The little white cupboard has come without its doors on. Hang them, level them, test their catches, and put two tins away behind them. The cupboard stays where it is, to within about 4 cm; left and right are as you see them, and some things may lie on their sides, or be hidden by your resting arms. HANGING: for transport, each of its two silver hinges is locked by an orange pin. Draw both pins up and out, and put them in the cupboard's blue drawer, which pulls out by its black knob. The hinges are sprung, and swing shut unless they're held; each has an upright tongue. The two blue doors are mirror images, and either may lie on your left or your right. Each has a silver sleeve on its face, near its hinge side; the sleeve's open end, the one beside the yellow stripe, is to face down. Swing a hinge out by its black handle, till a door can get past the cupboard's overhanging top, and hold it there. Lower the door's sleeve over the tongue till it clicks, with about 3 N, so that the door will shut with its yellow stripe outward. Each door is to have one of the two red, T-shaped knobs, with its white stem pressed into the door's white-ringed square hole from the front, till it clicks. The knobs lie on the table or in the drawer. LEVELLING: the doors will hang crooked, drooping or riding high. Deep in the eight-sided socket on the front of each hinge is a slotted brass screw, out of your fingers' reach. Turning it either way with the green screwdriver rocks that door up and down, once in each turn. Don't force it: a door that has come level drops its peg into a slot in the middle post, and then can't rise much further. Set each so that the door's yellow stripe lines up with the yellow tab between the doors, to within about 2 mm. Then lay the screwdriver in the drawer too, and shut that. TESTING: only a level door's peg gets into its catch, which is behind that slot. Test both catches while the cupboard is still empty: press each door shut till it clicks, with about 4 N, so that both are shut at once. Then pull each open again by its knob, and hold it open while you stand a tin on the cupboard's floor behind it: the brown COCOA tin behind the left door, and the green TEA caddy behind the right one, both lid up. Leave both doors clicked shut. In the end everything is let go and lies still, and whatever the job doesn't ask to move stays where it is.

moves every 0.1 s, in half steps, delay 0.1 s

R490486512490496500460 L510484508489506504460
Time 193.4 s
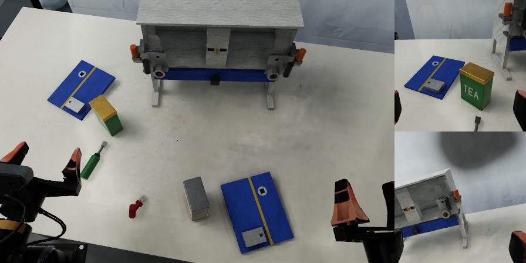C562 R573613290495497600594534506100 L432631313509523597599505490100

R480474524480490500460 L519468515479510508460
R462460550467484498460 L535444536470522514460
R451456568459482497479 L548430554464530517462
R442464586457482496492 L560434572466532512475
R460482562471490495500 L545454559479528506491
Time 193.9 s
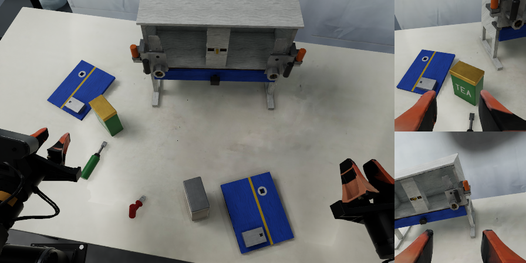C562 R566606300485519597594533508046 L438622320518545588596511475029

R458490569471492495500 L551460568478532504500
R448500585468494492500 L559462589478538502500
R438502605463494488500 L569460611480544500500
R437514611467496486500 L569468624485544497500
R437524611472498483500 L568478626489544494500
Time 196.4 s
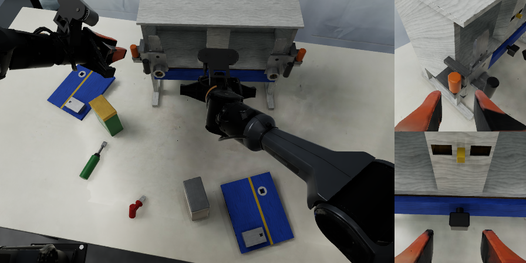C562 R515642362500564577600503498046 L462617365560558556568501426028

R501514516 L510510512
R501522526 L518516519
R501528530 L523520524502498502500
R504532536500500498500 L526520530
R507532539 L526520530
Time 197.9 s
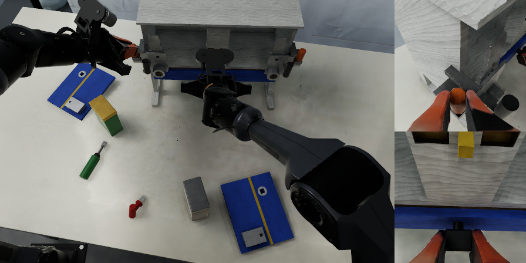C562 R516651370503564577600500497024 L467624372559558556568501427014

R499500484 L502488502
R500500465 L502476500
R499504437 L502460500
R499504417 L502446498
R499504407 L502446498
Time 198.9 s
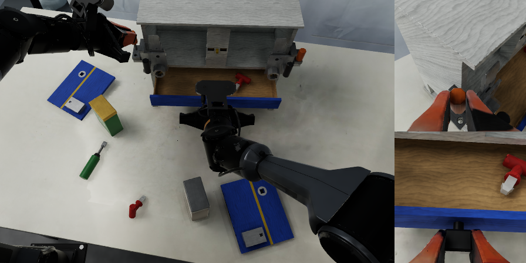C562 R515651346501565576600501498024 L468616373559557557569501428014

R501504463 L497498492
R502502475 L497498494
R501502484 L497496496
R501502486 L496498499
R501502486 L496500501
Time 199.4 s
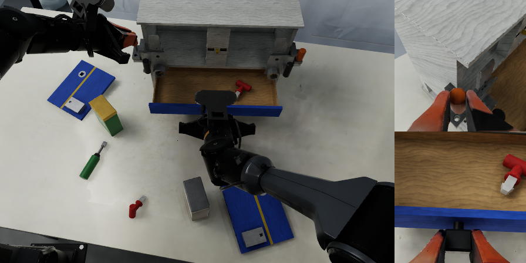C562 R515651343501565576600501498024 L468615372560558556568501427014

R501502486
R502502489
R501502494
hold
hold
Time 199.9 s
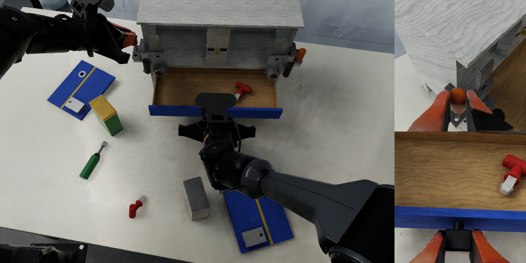C562 R515651342501564576600500498024 L468615372560557556568501427014

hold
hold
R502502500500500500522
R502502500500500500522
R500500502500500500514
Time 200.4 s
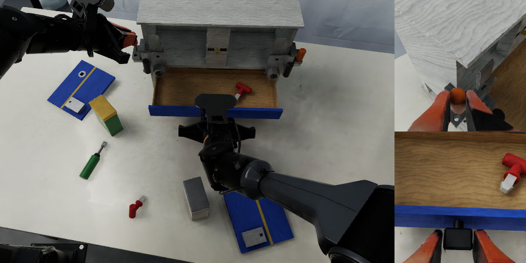C562 R515651341502565576600501497043 L468615372560557556568501427014

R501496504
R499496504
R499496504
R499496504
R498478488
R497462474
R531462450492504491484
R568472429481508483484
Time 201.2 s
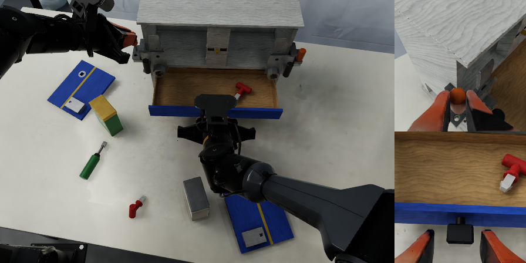C562 R515647338501565576600501498037 L468615372560557556568501427014

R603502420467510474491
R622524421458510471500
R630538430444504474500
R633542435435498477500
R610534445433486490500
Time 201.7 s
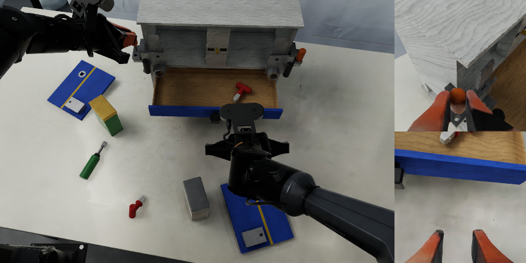C562 R537649324516583554598482497028 L468615372560557556568501427014

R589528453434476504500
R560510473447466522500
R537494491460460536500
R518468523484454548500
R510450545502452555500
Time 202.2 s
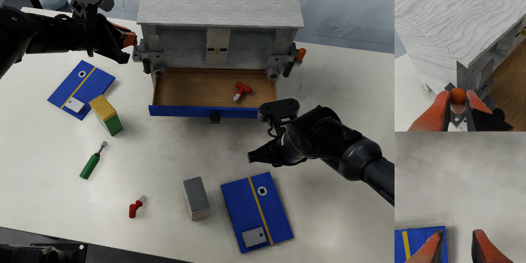C562 R552652319497598521597498523028 L468615372560557556568501427014

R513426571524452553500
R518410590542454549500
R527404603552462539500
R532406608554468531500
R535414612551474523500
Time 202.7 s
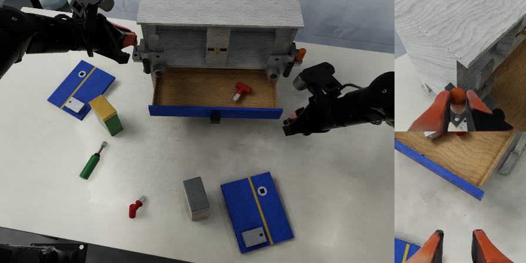C562 R557635337459583537583517553028 L468615372560557556568501427014

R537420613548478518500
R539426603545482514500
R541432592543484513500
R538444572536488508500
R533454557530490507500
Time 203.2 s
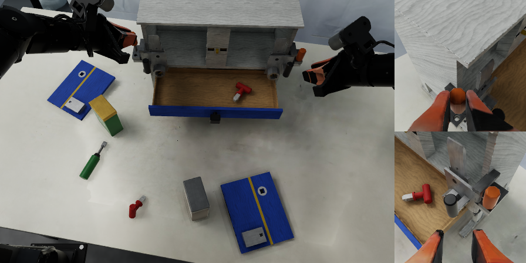C562 R566621358447565555574504567028 L468615372560557556568501427014

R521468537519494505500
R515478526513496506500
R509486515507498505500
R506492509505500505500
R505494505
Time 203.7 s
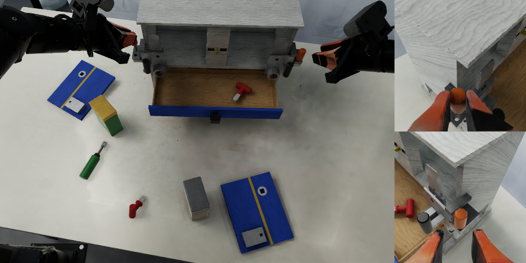C562 R568617363444559558572499569028 L468615372560557556568501427014

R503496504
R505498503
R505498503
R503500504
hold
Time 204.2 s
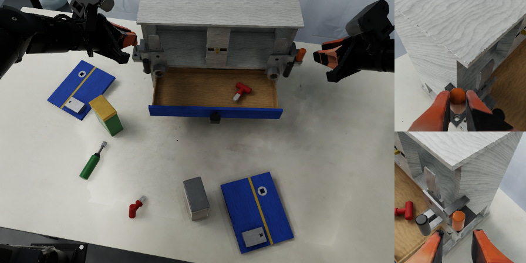C562 R569616363444558559572499569028 L468615372560557556568501427014

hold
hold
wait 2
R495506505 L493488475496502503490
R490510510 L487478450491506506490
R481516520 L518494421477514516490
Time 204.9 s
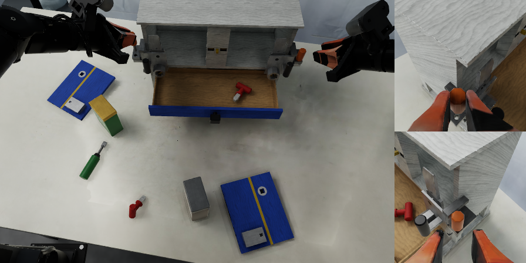C562 R569617364443557559572500569028 L467614369559559555568501426014

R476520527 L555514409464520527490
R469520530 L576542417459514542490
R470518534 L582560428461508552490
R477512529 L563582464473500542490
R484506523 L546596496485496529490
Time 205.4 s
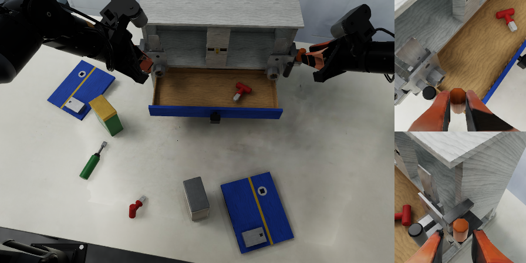C562 R564623368442558558572502570028 L481621354545583532560498420014

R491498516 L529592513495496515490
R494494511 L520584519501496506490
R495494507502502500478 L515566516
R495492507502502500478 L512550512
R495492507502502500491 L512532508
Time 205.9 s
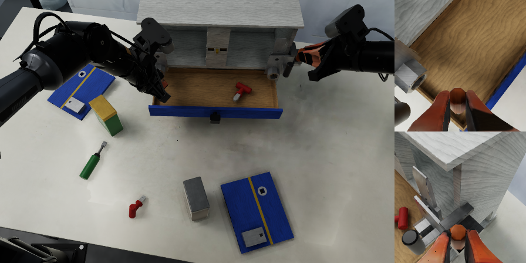C562 R563624369443558558572502569014 L484637356539587531563500422014

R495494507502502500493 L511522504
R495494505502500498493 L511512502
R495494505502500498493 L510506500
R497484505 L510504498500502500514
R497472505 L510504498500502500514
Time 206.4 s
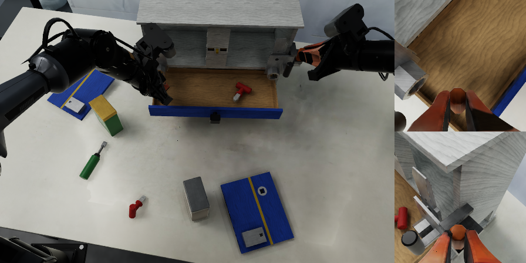C562 R563624369443559558572501569014 L484640357539587532563501422017

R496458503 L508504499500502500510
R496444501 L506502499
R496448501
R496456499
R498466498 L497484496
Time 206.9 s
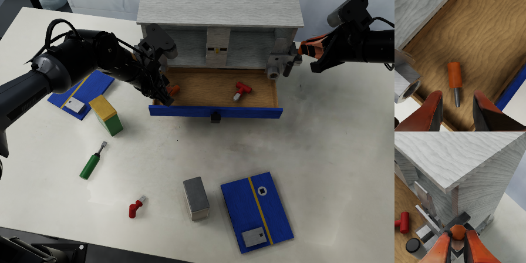C562 R563617371444559558572501569014 L485640356539587532562501422026

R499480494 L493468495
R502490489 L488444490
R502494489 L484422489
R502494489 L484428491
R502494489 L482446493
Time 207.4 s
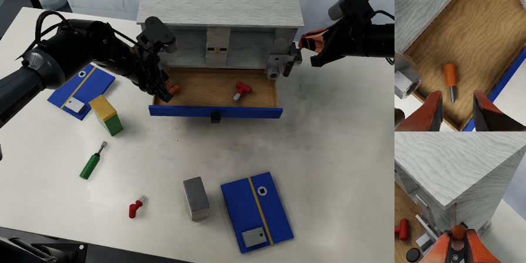C562 R562615371444558559573501569014 L486631355540586531561500421026

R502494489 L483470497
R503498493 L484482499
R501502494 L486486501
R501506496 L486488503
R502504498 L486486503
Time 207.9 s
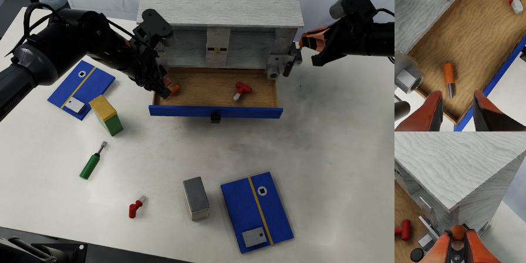C562 R562614370443558559572500569014 L485629354540587530561499420026

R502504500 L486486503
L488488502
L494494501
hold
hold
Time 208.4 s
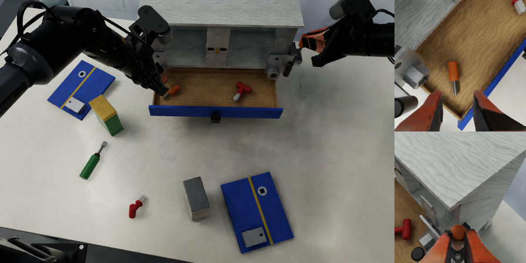C562 R562614370443558559572500569014 L483627354539587531562501421026

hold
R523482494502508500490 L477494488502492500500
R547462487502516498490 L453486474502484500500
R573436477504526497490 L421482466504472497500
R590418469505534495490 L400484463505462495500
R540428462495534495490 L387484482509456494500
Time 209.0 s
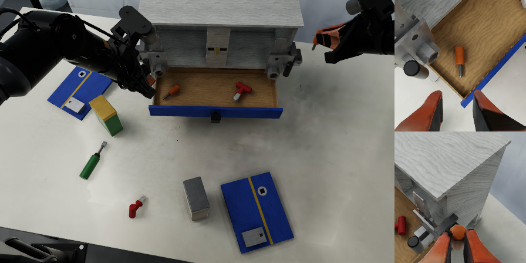C562 R572606367452558566580498560014 L472623349536585538572501430026

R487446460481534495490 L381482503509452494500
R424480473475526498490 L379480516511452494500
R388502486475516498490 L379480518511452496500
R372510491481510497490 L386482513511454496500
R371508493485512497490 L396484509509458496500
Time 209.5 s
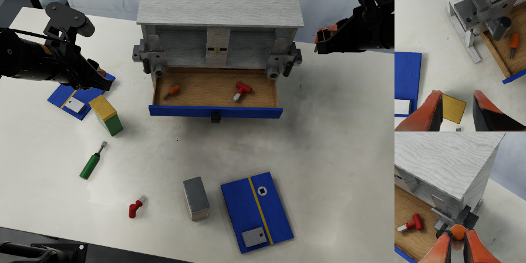C562 R559603360463571560588505547014 L447618350522581555591503459026

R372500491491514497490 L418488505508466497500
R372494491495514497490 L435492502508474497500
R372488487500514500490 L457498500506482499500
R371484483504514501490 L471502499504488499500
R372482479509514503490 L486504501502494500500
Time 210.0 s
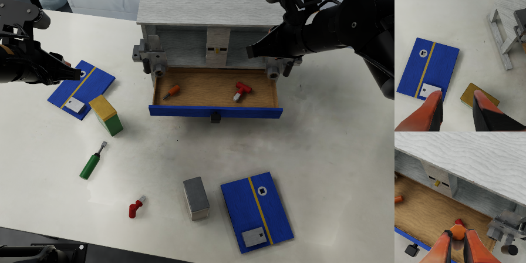C562 R531603354470576558592506540014 L434615350513578562597502477026

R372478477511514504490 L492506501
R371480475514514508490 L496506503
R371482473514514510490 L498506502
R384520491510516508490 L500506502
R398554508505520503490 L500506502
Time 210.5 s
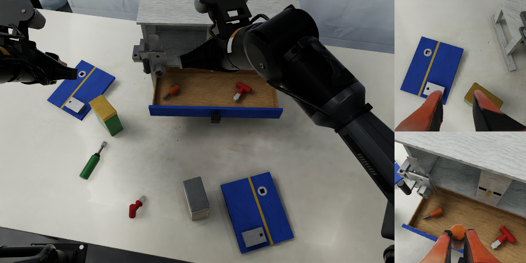C562 R506602346474573564595506531014 L433615350512578562598502478026

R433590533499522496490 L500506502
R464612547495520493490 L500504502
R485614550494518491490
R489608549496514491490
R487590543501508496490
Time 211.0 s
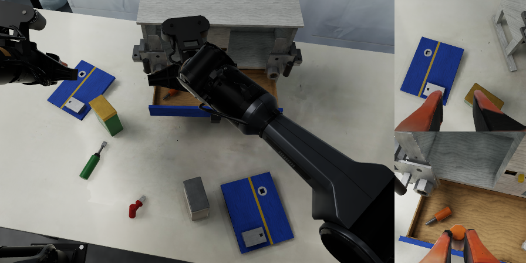C562 R499625352489578562599501516014 L433615350512577562598502478026

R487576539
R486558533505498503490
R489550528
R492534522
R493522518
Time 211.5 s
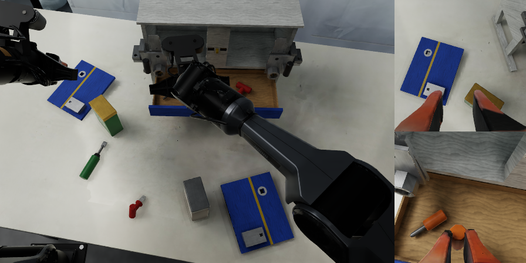C562 R498638357491578562599501514014 L433615350512577562598502478026

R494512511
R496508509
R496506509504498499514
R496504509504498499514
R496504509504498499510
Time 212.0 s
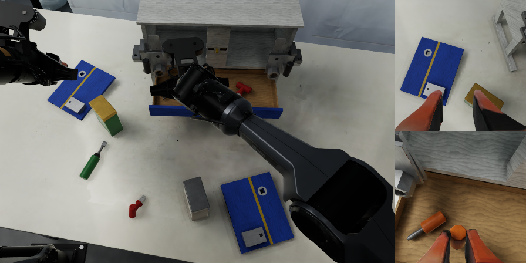C562 R498639357491578562599501514025 L433615350512577562598502478026

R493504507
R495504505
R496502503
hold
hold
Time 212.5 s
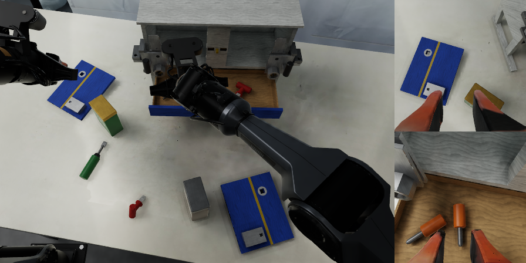C562 R498639358490577563599501515026 L433615350512577562598502478026

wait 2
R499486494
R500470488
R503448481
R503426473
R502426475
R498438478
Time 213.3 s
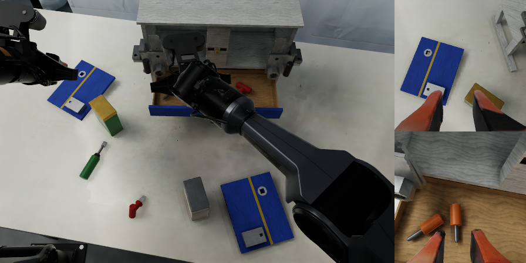C562 R499632357491577564599500513026 L433615350512577562598502478026

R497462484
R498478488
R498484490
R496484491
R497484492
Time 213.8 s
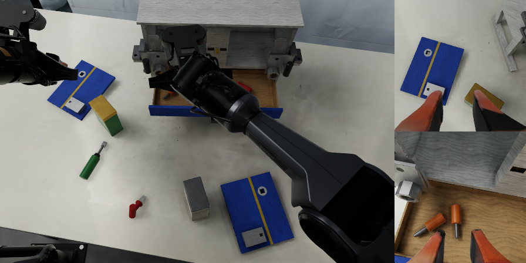C562 R499629355491577563599500514026 L433615350512577562598502478026

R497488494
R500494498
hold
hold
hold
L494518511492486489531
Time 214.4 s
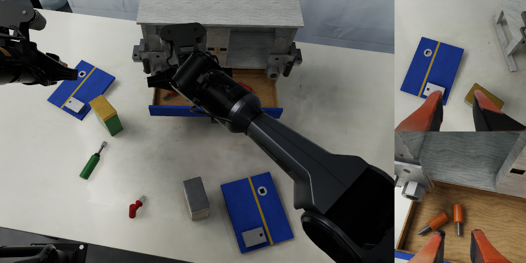C562 R498627355490577563599501514026 L433615350512577562598502478026

L486536523486470480531
L476558535478450467517
L467568541474436460500
L463576541472428460500
L460580538473426462500
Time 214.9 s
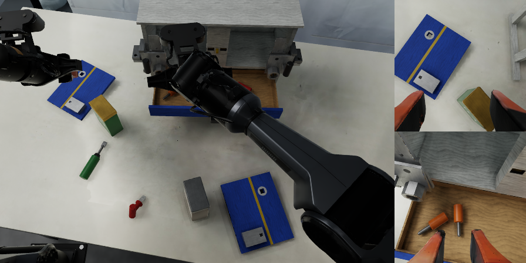C562 R498627355490577563599501514026 L429629356510585552598481512057

L459584534473424464500
L458588528472422467500
L459582522474426470500
L462578517477430474500
L469560510480444481500
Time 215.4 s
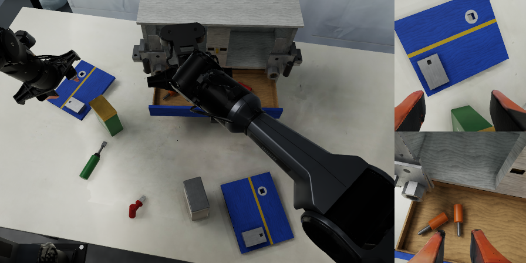C562 R498627355490577563599501514026 L422649361506592538571470563057

L475546507485454486500
L483526505490470492500
L486514503493480495500
L490504502498488498500
L492498499498494500500
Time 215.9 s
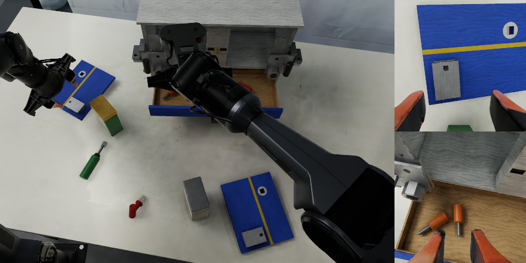C562 R498627355490577563599501514026 L420657362505595532554471579057

L494494499
L494494501
L494494501
L494494499
L496496499
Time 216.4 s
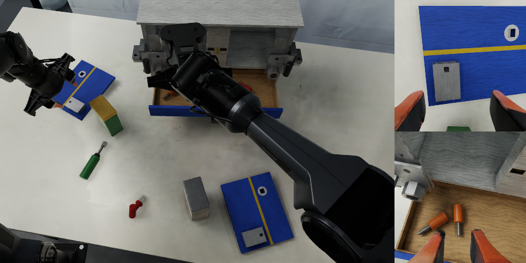C562 R498627355490577563599501514026 L419656362504595532553471580057

L498498498
hold
hold
hold
L500524502494500499500
L501550506486500499500
